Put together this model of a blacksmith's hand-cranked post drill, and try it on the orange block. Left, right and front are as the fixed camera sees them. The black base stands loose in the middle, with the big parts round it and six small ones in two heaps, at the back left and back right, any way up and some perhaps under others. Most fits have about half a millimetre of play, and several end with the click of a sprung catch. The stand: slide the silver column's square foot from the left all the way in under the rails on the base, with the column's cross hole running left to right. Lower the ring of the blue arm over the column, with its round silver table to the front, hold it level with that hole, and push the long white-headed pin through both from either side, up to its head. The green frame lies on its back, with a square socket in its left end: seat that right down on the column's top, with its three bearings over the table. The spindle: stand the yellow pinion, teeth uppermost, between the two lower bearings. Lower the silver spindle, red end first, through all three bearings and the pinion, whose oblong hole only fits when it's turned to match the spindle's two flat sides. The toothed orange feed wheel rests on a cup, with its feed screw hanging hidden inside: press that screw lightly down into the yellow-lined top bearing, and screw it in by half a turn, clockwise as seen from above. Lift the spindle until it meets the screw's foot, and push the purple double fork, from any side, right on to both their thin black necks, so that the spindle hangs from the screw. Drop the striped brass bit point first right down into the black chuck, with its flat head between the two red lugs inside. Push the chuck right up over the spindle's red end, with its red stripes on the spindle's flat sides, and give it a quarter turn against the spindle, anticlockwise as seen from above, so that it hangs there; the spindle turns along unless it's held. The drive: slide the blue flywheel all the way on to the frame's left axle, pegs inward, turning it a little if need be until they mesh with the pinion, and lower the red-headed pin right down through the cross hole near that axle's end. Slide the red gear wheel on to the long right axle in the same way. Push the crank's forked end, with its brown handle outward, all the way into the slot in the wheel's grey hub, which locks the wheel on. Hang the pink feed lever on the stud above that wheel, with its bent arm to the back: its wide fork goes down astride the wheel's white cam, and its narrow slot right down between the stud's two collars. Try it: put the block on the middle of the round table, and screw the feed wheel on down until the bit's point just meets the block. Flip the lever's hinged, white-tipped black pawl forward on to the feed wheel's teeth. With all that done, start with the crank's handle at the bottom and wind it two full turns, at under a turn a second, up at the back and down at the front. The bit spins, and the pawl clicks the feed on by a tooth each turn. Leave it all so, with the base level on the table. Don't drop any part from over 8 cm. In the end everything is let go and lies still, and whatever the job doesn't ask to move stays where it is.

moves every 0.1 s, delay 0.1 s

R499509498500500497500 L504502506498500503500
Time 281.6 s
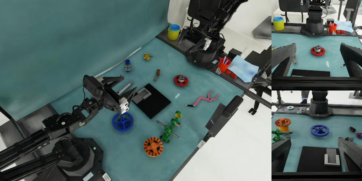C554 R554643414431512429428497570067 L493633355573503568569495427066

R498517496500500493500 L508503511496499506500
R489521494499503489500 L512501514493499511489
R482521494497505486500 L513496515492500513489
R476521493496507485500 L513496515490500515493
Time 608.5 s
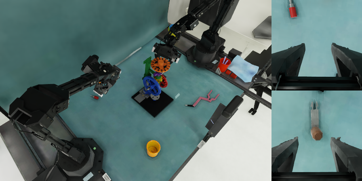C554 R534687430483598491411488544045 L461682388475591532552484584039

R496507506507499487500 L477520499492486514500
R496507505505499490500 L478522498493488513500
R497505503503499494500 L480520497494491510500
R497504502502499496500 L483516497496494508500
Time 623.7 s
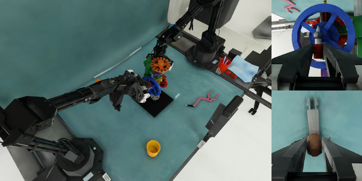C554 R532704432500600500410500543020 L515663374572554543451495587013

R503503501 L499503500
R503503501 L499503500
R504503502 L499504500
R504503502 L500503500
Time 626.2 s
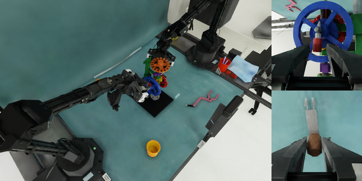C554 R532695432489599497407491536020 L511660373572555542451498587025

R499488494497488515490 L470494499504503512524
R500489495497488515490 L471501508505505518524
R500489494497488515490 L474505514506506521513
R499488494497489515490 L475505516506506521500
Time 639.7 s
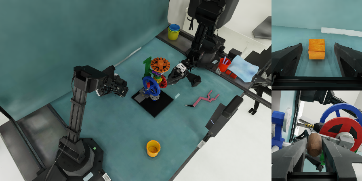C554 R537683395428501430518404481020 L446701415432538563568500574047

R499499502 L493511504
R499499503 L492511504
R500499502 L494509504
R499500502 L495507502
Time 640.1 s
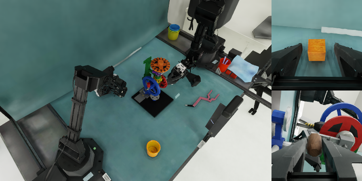C554 R536683395429501430518404481020 L445703416432538563568500574047

R500499502 L497506501
R500499502 L497506500499499500462
L497506500499499500462
L497505500499499500475
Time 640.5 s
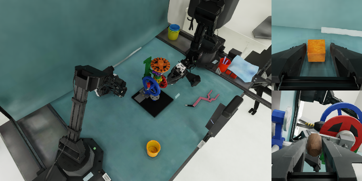C554 R536683395429501430518403481020 L445704416432538563568500574024

L497504500499499500486
L497505499499500500486
L497504500499500500486
L498504500
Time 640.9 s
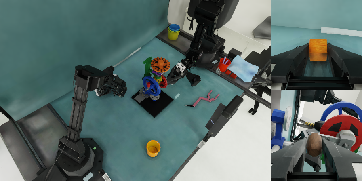C554 R536683395429501430517403481020 L445704417432538563568500574024

L497504499
L497503498
L498503498
L498504498
L498504498
L498503498
L498503499
L498504498
L498503499
L498504498
R500500500500500500519 L500493496
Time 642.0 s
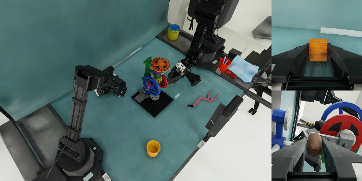C554 R536683396429501430517403481020 L445704417432538563568500573024

R500500500500500500519 L502483495498501500490
R500499500500500500513 L503474491498502501490
R500498499 L504468489
R508496508 L506467484499503502490
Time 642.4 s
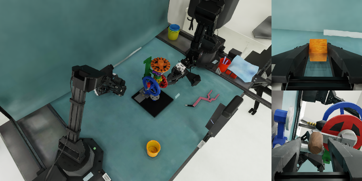C554 R536684396429502430516403480037 L444700415432539562568503573024

R517493516498500502500 L510468479498504504490
R519492508496497498500 L515474471496506505490
R518493495495493493500 L519480465495507506490
R513496491497493494500 L515487473496505505490
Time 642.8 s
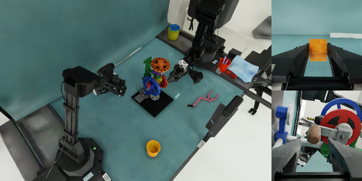C554 R541682399430503429513402484037 L447691406433539563571510569024

R510494484498492494500 L517491473497506505490
R509492478498491492500 L518493468496508507490
R507492480498492494500 L516493475497507505490
R508492478500491494500 L520494474497508506490
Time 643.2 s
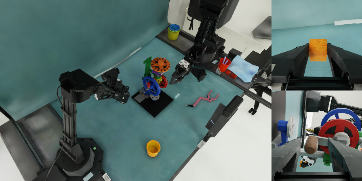C554 R544682395437509423504401486037 L453690397435538566575518563024

R510492475502490492500 L521495471496509507490
R509492478501492494500 L517495477497508506490
R512492477504491494500 L521496476498509506490
R514493474507490493500 L522497472498510507490
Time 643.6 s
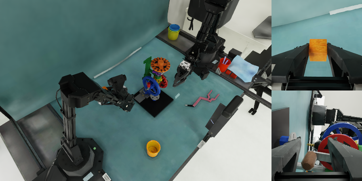C554 R548681390445518418495402482037 L458689389438537570579526556024

R510493479505492495500 L518496478498508506490
R512493479507492496500 L523498478498509507490
R515493478510492495500 L524499476499510508490
R512492481507494497500 L520500480499509507490
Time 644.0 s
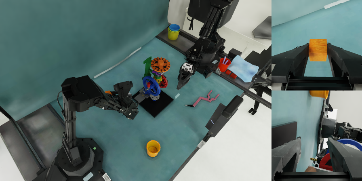C554 R552681384455532417488405470037 L466689382443534575582532548024

R513494482508494497500 L525500481500509505490
R514494482510494497500 L528499482501507504490
R512494483509495498500 L527499484501507504490
R515494483511494498500 L533499484501508503490
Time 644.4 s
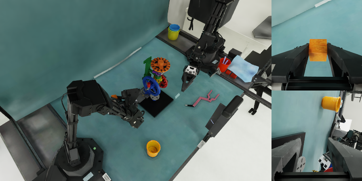C554 R558682381462545419485411457037 L475689376449531580584536540024

R517494483513494497500 L535499483502507503490
R513493485510496498500 L527498486502505502490
R515494486511496498500 L531498486502505501490
R518495486514497497500 L534498486502504500490
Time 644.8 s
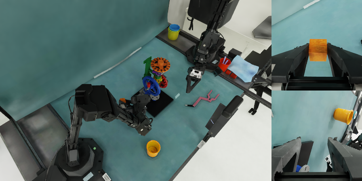C554 R563683379468560427483420443037 L485689372453529583586537536024

R514493487510497499500 L528498489502503500490
R517496489512497499500 L532498489503503499490
R519500490515497498500 L536496490503501497490
R515498490511497498500 L528497492502501497490
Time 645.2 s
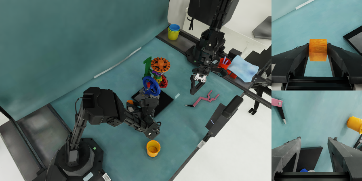C554 R569685378471574439481433428037 L495689369455528585587534535024

R518499491512497497500 L532496493502500496490
R520501493515498497500 L536496494503499495490
R517500492512498498500 L529496495503500496490
R520501494513499497500 L532496496502499494490
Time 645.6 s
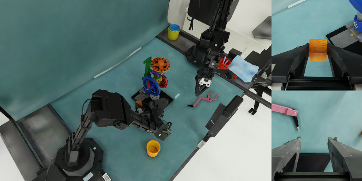C554 R575687378476584452480447418037 L505688368455529585588528537024

R521503496515500496500 L537495497502498492490
R517500495511500497500 L530495498502498494490
R520501496512500497500 L531494502502497492490
R522503498516501496500 L535493507503495490490
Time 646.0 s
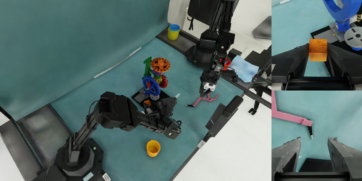C554 R581689380479592467476462411037 L515688369454531583589519541024

R527506502519501495500 L536494511503495489490
R527506503519501495500 L530495513503495489490
R519503501513501497500 L519495510502497493490
R516502500510501497500 L514496510502498494490
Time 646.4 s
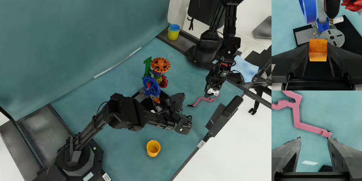C554 R588693383484598490471485405037 L525688373453534582588508547024

R515502500509501497500 L512497510502499495490
R515502500509501497500 L511496511502499495490
R511500497505500499500 L509495508502500496490
R506501496503499499500 L505496506502500497490
